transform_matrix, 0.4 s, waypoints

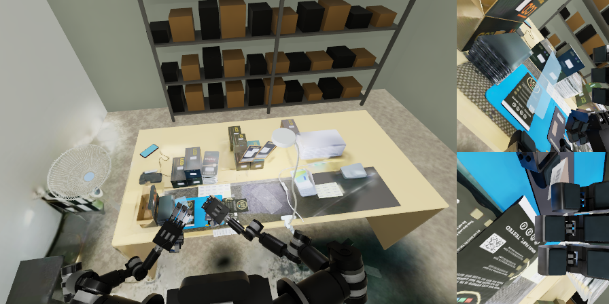R 555 36 20, 38 -17 -91, -92 -12 -36, 0, tips -110 -76 121, -87 -81 99, -55 -89 106, -34 -107 99. L 437 216 127, 61 5 -79, 79 -3 61, 110, tips -109 44 143, -155 168 131, -131 190 130, -104 209 123. Camera -127 -38 1317, 68 -4 -73, -10 -99 -3
right matrix: 0.047 -0.924 0.379 0.555 -0.978 -0.120 -0.170 0.036 0.202 -0.362 -0.910 0.020; gripper: 0.000; thumb: -0.110 -0.076 0.121; index: -0.087 -0.081 0.099; middle: -0.055 -0.089 0.106; ring: -0.034 -0.107 0.099
left matrix: -0.006 0.791 0.612 0.437 0.998 -0.032 0.050 0.216 0.059 0.612 -0.789 0.127; gripper: 0.110; thumb: -0.109 0.044 0.143; index: -0.155 0.168 0.131; middle: -0.131 0.190 0.130; ring: -0.104 0.209 0.123

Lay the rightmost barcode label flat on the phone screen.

right matrix: 0.057 -0.921 0.385 0.562 -0.979 -0.126 -0.158 0.049 0.194 -0.368 -0.909 0.023; gripper: 0.016; thumb: -0.109 -0.073 0.125; index: -0.094 -0.091 0.117; middle: -0.068 -0.107 0.121; ring: -0.046 -0.126 0.115
left matrix: -0.006 0.790 0.613 0.437 0.998 -0.031 0.049 0.216 0.057 0.612 -0.789 0.127; index: -0.155 0.167 0.131; middle: -0.132 0.191 0.130
